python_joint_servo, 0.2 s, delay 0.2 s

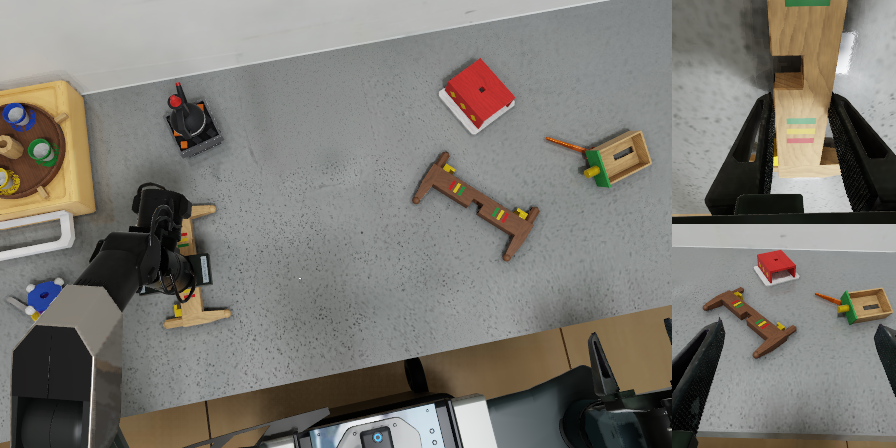R joints 0 6 -11 6 0 0, 126 -333 217, 99 -1 -14, 0 -100 1, 89. L joints -16 122 -77 40 1 -13, 337 244 25, -1 1 -100, -3 -100 -1, 32. Camera 199 27 902, 20 -4 -98, -20 -98 0
right.servo_j([-0.005, 0.099, -0.187, 0.112, -0.008, -0.005])
right.gripper.move(0.089)
left.servo_j([-0.271, 2.124, -1.343, 0.706, 0.026, -0.229])
left.gripper.move(0.032)

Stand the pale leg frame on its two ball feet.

left.servo_j([-0.276, 2.126, -1.346, 0.709, 0.033, -0.232])
left.gripper.move(0.047)
